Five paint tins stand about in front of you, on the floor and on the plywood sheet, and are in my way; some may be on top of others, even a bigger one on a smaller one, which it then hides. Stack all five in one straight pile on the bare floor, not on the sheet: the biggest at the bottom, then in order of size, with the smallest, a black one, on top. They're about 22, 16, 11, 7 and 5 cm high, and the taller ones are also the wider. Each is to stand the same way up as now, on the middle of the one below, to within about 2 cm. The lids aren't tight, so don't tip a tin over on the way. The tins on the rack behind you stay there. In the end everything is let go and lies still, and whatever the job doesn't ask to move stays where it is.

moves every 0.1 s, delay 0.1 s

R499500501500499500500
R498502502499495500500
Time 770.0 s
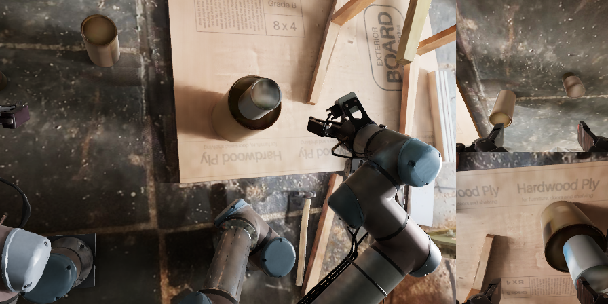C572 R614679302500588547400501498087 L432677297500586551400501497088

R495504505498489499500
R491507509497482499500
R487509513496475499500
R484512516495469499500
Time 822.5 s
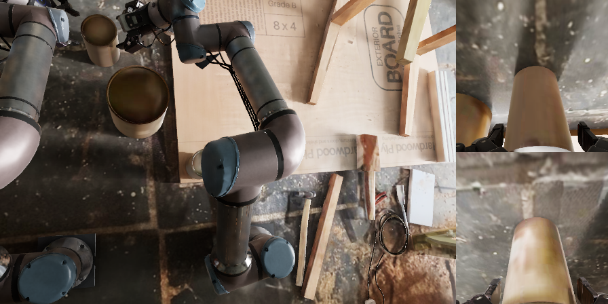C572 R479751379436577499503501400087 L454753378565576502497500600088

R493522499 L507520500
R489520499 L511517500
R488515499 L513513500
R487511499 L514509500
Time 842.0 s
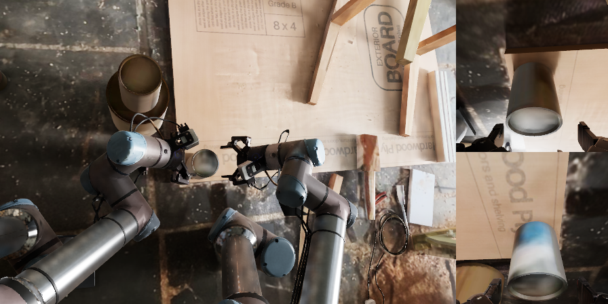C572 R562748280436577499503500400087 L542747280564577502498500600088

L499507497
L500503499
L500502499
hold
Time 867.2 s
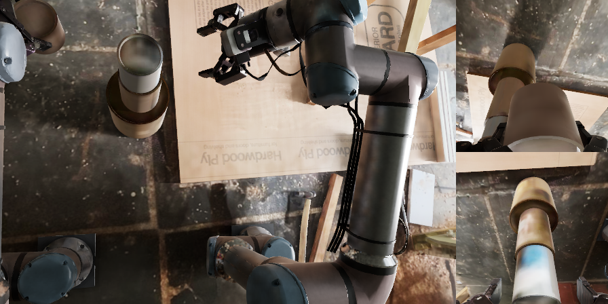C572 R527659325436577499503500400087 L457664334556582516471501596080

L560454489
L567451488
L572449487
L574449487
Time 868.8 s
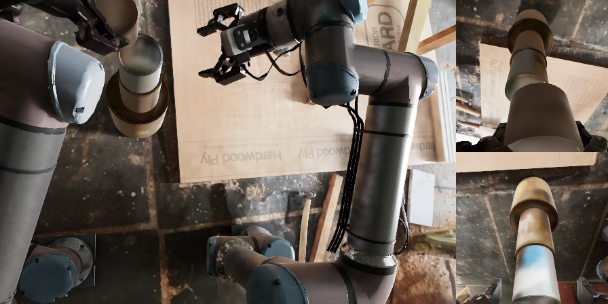C572 R527659325436577499503500400087 L491640327555582516471500596080

hold
L504505499
L509509499
L513513498
L516514497
L517515496
L517516496
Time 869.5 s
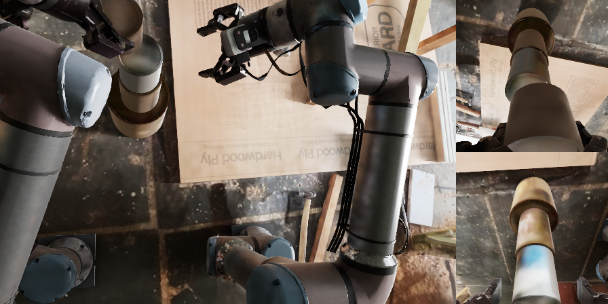C572 R527659325436577499503500400087 L493642327555582516471501596080

L515513496
L514513497
L513512497
L510509497
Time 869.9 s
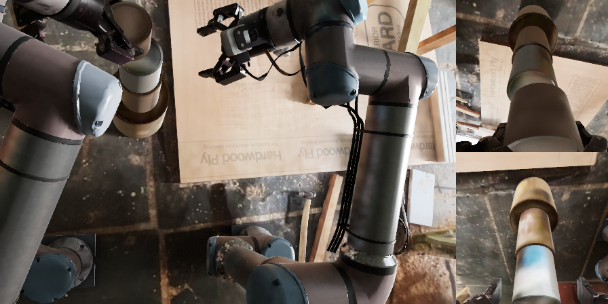C572 R527659325436577499503500400087 L497646327555582516471501596080

L509509497
L508509497
L508508498
L507509498
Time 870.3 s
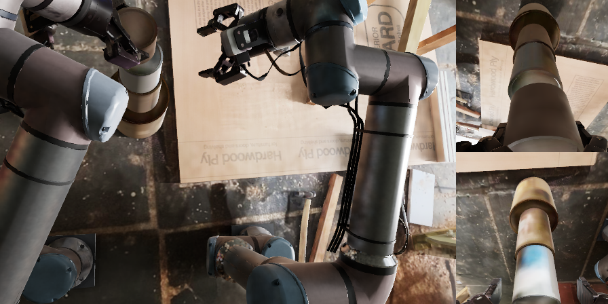C572 R527659325436577499503501400087 L500648326555582516471501596080

L506509498
L505509498
L504508499
L503507499
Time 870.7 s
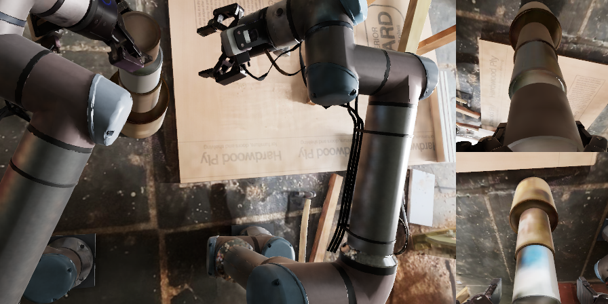C572 R527659325436577499503501400087 L501651326555582516471501596080

L503507499
L502506499
L502506499
L501505499
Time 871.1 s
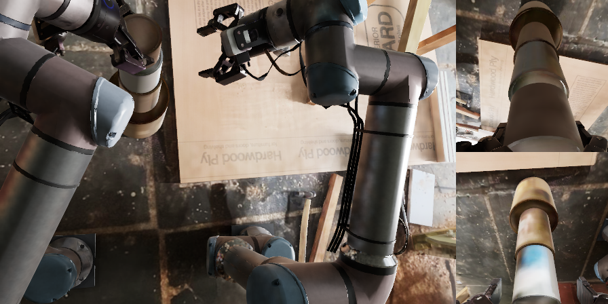C572 R527659325436577499503501400087 L502652326555582516471501596080

L501505499
L501504499
L500504499
L500504499
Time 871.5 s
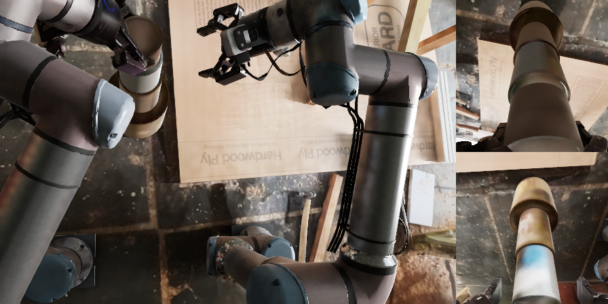C572 R527659325436577499503501400087 L502654326555582516471501596080

L500504499
L500503499
L500503499
L500503499
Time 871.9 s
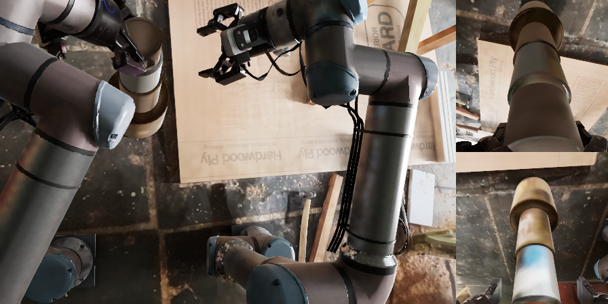C572 R527659325436577499503501400087 L502655326555582516471501596080

L500503499
L500504499
L500504499
L500503499
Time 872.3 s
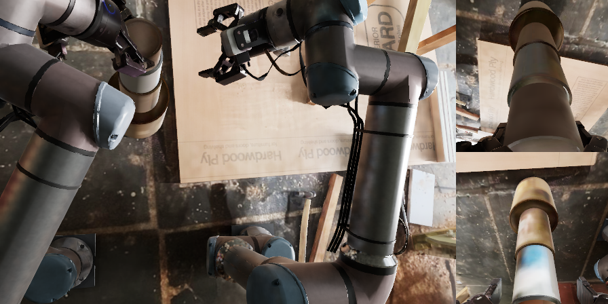C572 R527659325436577499503501400087 L502656326555582516471501596080

L500502499
hold
hold
hold
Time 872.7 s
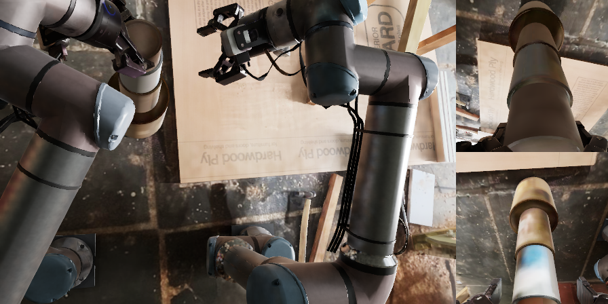C572 R527659325436577499503501400087 L502656326555582516471501596080

hold
hold
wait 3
L500501500500500500514
L500501500500500500508
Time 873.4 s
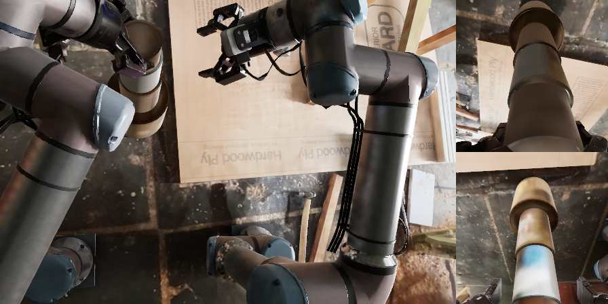C572 R527659325436577499503501400087 L502656325555582516471500596080

L500502500500500500508
L500502500500500500508
L496495499500500500508
L492489498
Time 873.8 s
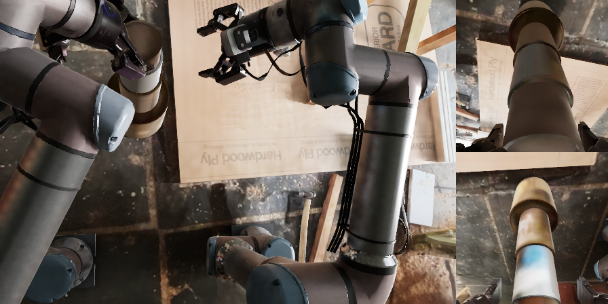C572 R527659325436577499503501400087 L502656325556581517471500596088

L480472495
L468456492
L455445494
L444439496
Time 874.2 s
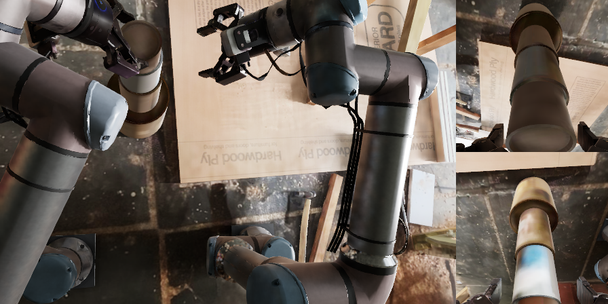C572 R527659325436577499503501400087 L498651324556581517471500596088

L445446501
L448455504
L462470504
L475482503
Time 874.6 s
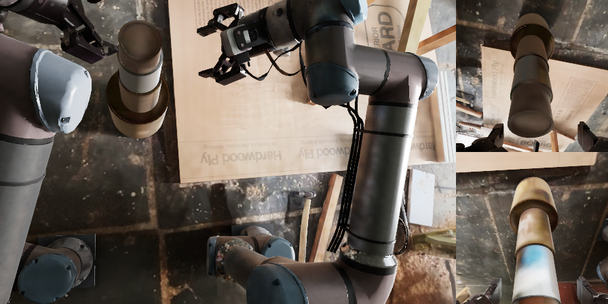C572 R527659325436577499503501400087 L486637324556581517471500596088

L486491502
L493496501
L497499501
hold
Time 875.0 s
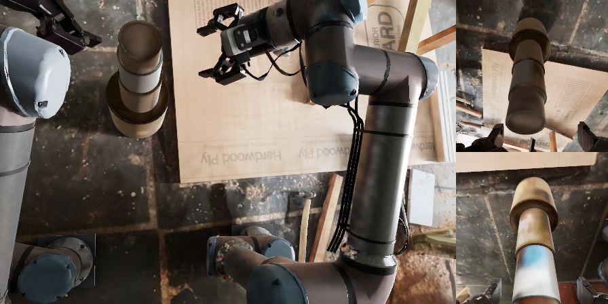C572 R527659325436577499503501400087 L481634325556581516471500596088

L502502501
L503502500
L503502500
L503502500
L502501500
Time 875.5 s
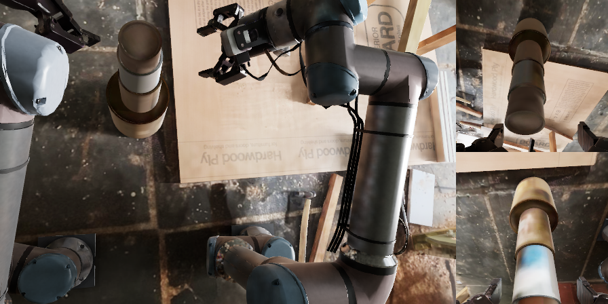C572 R527659325436577499503501400087 L481634325556582516471501596088

hold
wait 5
L496506506
L487523523500499501500
L472550547500497501500
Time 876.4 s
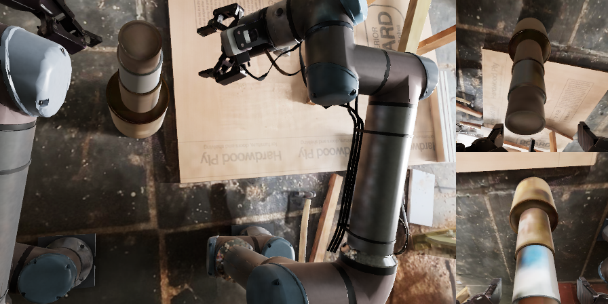C572 R527659325436577499503501400087 L481634325555582516471500596088

L451586573500495501500
L455578565500496501500
L433606576499494501500
L446584556499496501500
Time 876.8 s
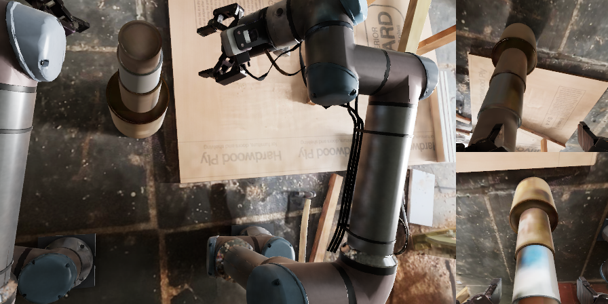C572 R527659325436577499503501400087 L472649339554582518468500595088

L421615563499494501500
L437592546499495500500
L409627548499493500500
L427600534500495500500
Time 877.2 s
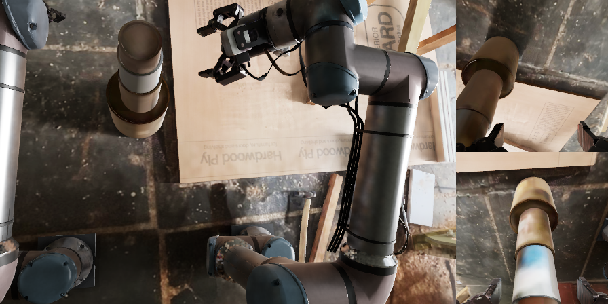C572 R527659325436577499503501400087 L457672353553583520464500593088

L399635529500493500500
L421606518500495500500
L440580511500496500500
L420606501499495500500
